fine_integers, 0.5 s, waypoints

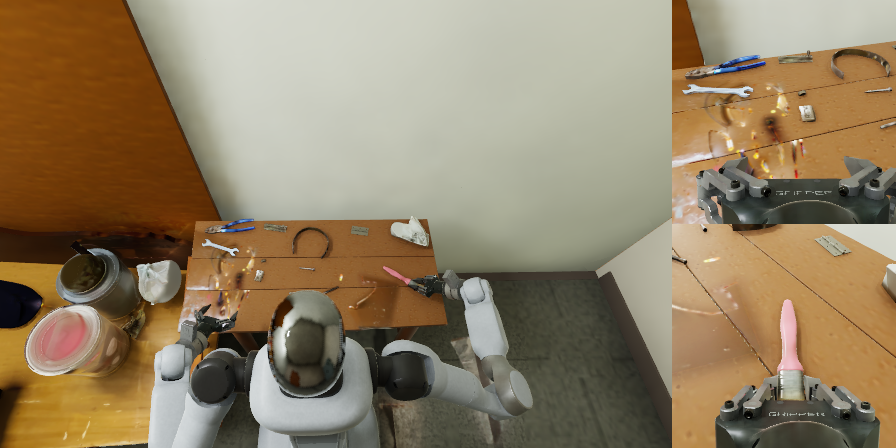R 422 -389 12, 44 56 -70, 80 -60 1, 28. L 293 329 119, 77 -24 -59, -28 -96 2, 102. Camera -175 -31 1391, 54 -3 -84, -3 -100 2
42206,-38866,1180,-23473,-11800,-9901,2761,29342,32883,11905,26575,-3696,13405,10180

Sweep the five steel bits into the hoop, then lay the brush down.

42150,-36125,6192,-22580,-12803,-9557,0,30087,29465,14016,25153,-4738,14526,7972
